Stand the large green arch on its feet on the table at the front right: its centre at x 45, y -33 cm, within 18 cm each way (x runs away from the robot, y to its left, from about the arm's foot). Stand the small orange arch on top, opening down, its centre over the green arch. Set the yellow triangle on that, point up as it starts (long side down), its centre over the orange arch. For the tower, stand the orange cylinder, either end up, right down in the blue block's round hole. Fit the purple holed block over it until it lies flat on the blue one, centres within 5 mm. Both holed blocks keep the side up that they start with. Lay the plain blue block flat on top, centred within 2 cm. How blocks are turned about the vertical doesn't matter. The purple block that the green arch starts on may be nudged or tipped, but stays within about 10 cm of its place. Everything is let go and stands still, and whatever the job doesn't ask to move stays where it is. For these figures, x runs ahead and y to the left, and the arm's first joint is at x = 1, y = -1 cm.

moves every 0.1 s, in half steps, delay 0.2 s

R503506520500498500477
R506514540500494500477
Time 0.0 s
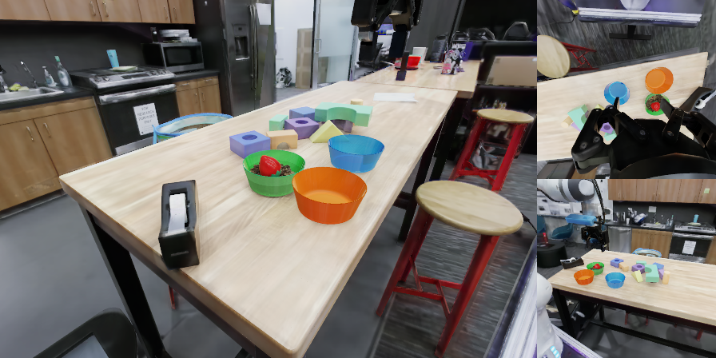C530 R544514361500600499425500434089e624430272

R511522568500490500480
R516528591501486498489
R517528598501486498500
R517526607502486496500
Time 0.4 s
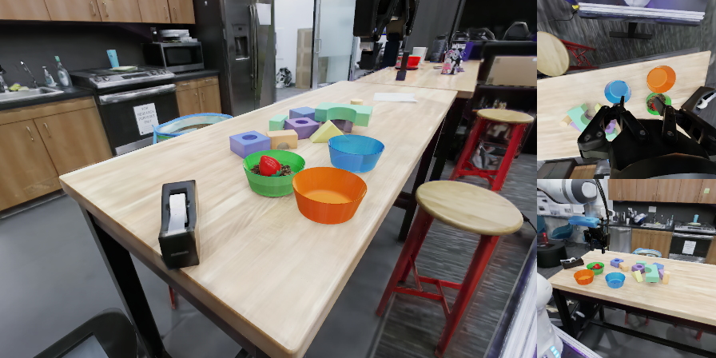C530 R545516364499600499427499432067e622429275

R516524609502484496500
R514524612502484496500
R516524613502484496500
R517524616502484496500
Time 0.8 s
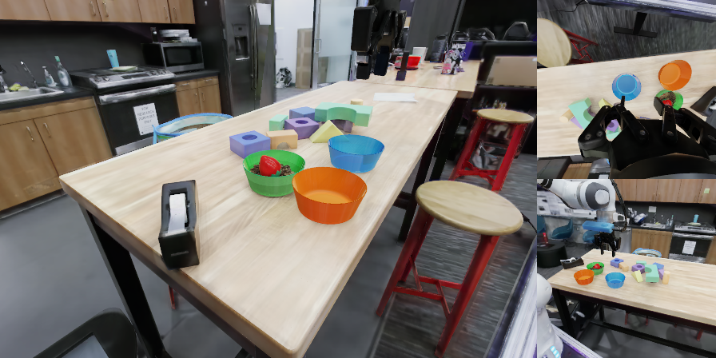C530 R547521377499600500431499428066e617427283

R517526616502484496500
R517526616502482496500
R517526614502482496500
R517526614502482496500
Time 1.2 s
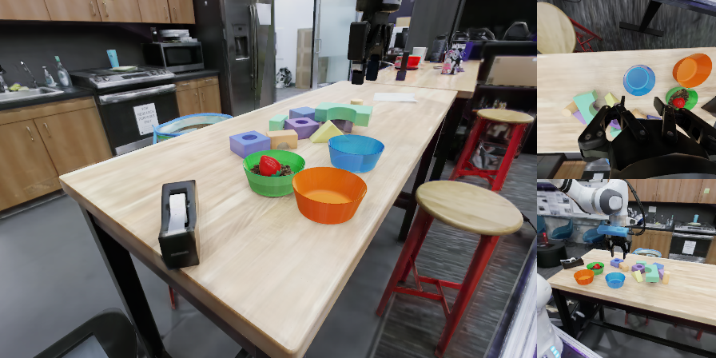C530 R549526391499600500436499423066e610425292

R515526615502484496500
R513526614501484498500
R511528613501484498500
R509528614500484500500
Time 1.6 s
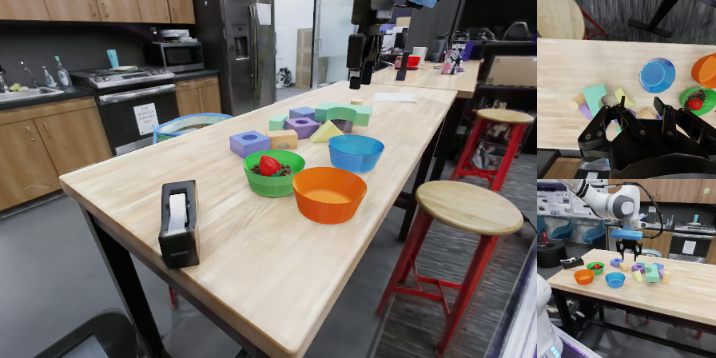C530 R552530405500600501442501419066e603426303

R509528614502484501500
R509528614502484501500
R509526609502484501500
R507524600499486502500
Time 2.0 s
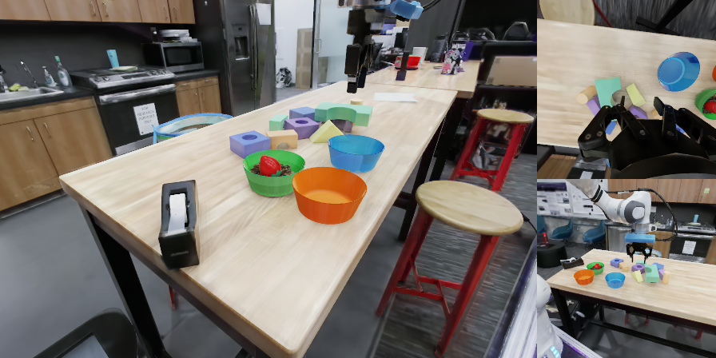C530 R554535419501600502448502415066e596428313

R506520590499488502500
R504516577501490503500
R502510563501492503500
R501506553501492503500
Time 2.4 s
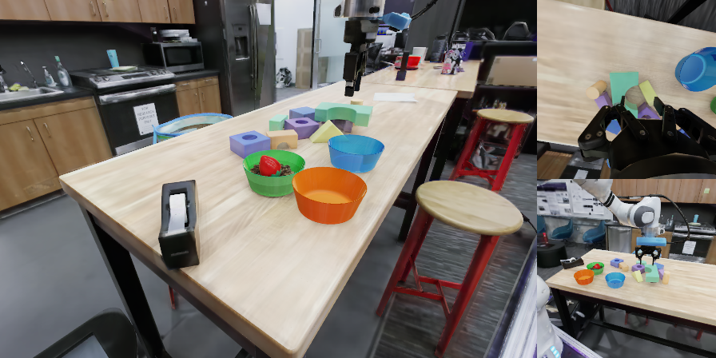C530 R556539431501600502453502412066e590432322

R500502546501494503500
R500500541501494503500
R502500538
R501500535499494502500
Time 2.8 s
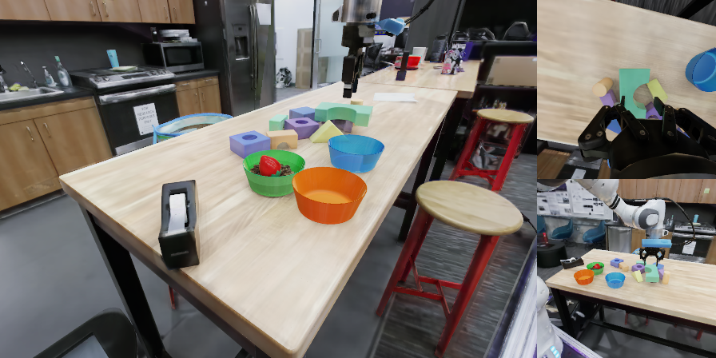C530 R557541437501600502455503411066e588435327

R502500533
R502500530
R501498523
R501496519
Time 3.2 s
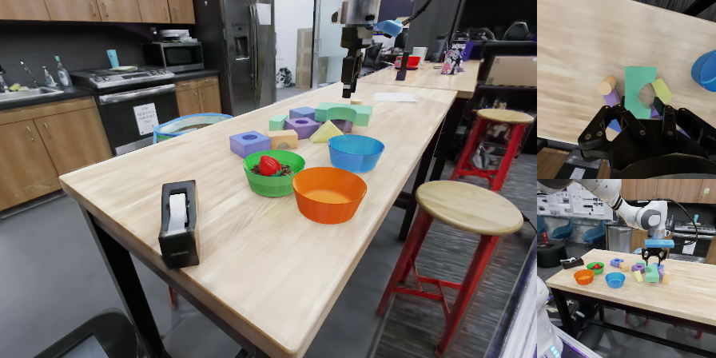C530 R557542440501600503456503410066e587436329

R500496513
R500494509
R500494509
R501492507
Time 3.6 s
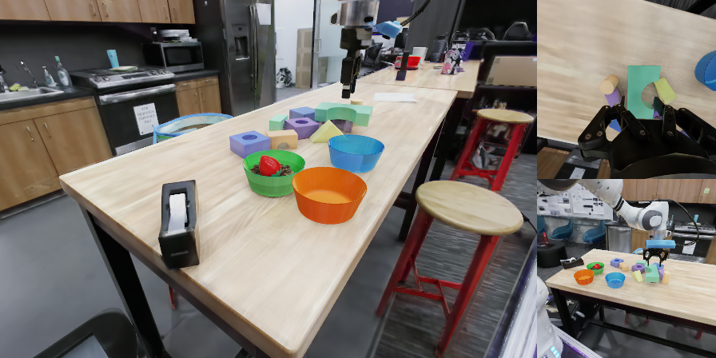C530 R557543442501600503457504410066e586437331

R501494507
R502496505
hold
hold
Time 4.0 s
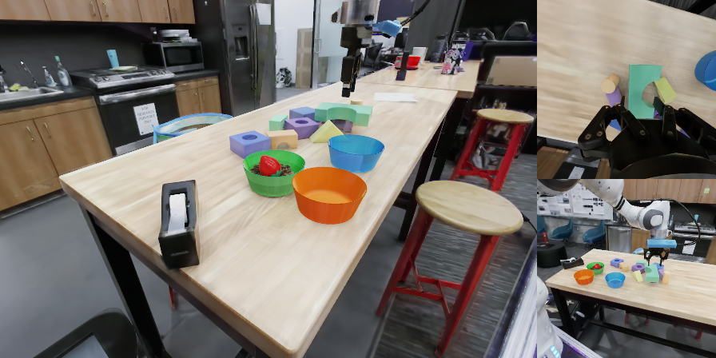C530 R557542443500600503457503410066e586437331

hold
hold
hold
hold
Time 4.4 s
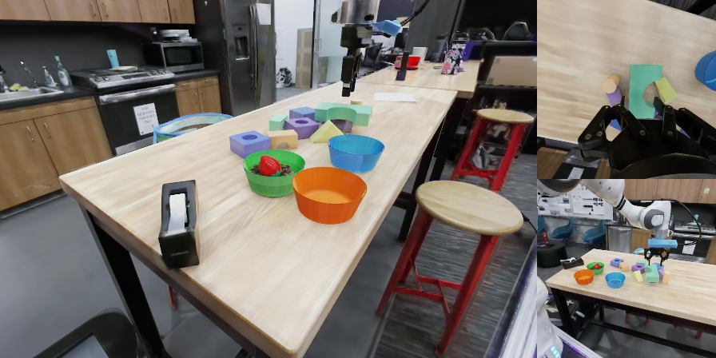C530 R557542443500600502458502409066e586438332

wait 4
R498516504503500499488
R496532507505500498488
R498546508505500498490
R500552509
R501552507
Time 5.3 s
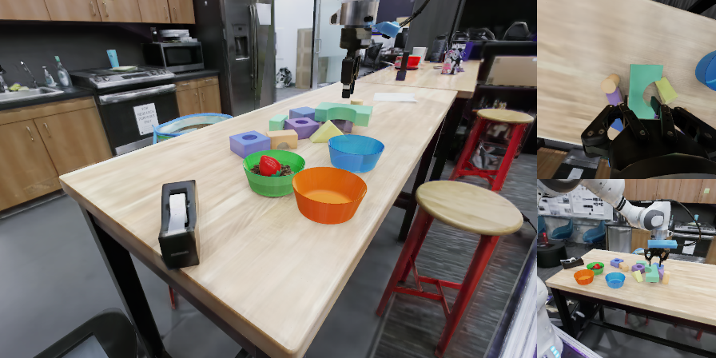C530 R557543443501600502458502409054e585438332

R500538504
R501530503
R500524500
R500522500
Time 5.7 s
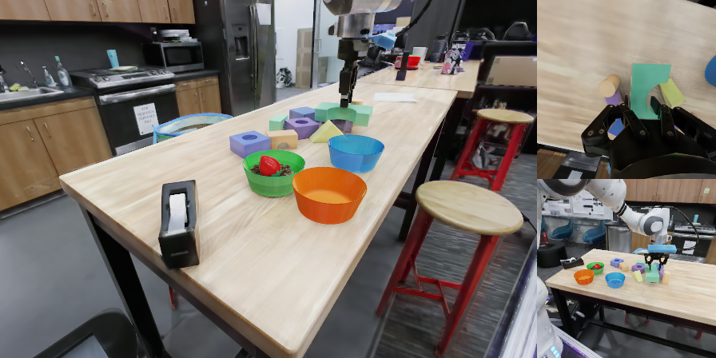C530 R557549444502600502458503409054e584440335

R501524498
R501526498
R503526499
R503520499
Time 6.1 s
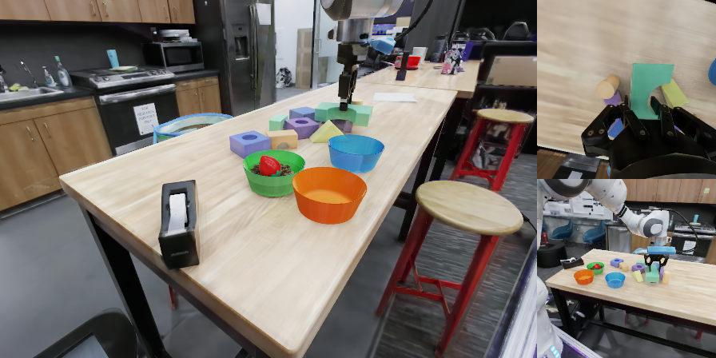C530 R557552444502600502458503409054e583440335

R502514501
R502510501
R502508501
R502506501
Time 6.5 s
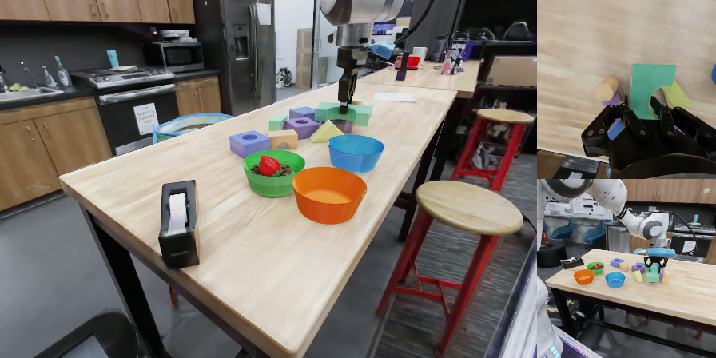C530 R557554444502600502458503409054e583441336

R502506501
R501506498
R500504496
R500500496
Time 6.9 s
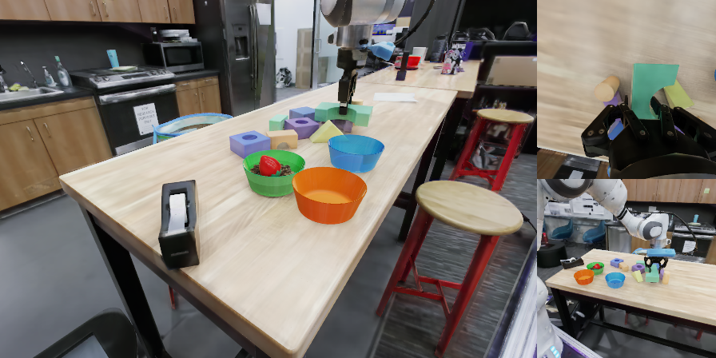C530 R557555444502600504458504410054e583441336

R500496496
R500494496
R500494496
R500494496
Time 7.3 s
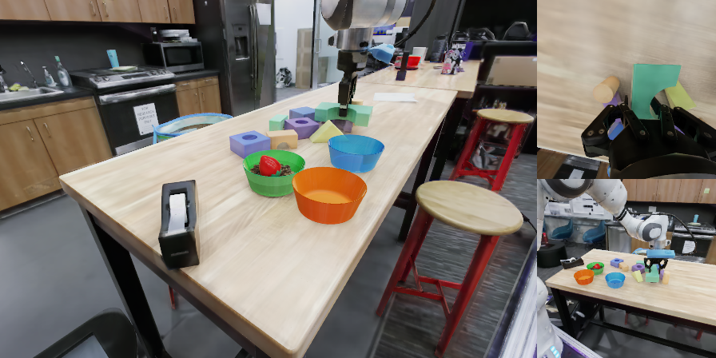C530 R557556444501600504458505409054e583441336

R501496498
R501498498
hold
hold
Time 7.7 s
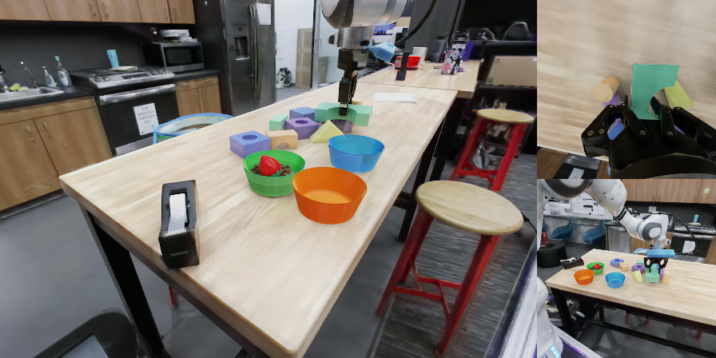C530 R557555444501600505458505409054e583441336

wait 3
R500500500500500500460
R500500500500500500460
R500498500500500500460
R500498500500500500460
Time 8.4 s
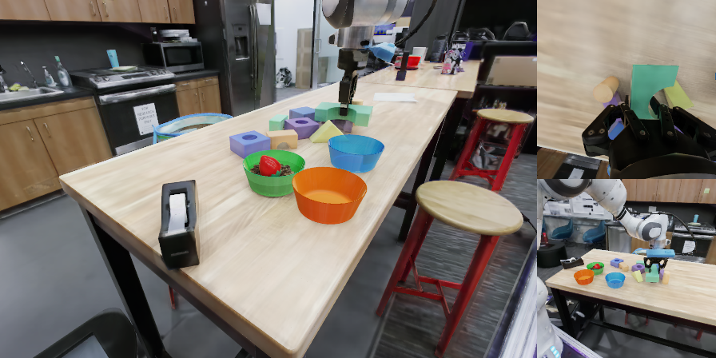C530 R557555444501600504458504409047e583440335

R500472500500500500464
R500444500500500500464
R511402504500500500464
R523368508
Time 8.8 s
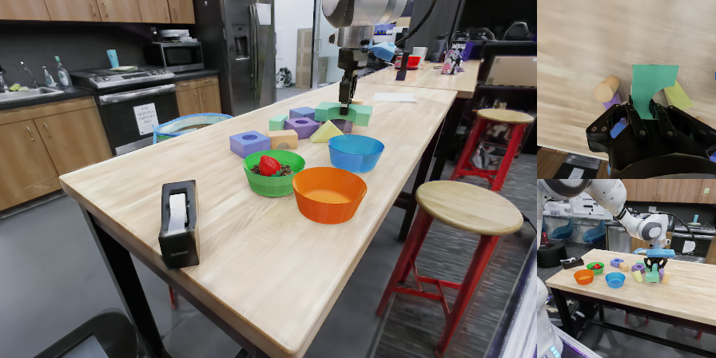C530 R557554444501600505458505409036e584440335

R540376515510502490490
R554400522521506477490
R563436523531510469490
R562464520537514466490
